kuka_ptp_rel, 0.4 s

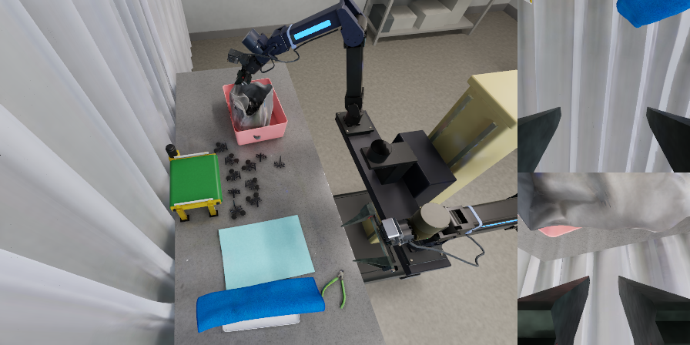R joints -29 107 74 -17 -4 -5, 429 -485 237, 59 -25 -77, 39 92 1, 30. L joints -1 4 0 -2 0 -5, 247 251 290, 99 -1 -10, 0 100 -9, 86. Camera 514 405 934, -10 -53 -84, -98 19 0

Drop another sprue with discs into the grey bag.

R: PTP_REL {A1 7.04, A2 -6.30, A3 -7.45, A4 1.42, A5 2.10, A6 2.56}
R: GRIP(30.7)
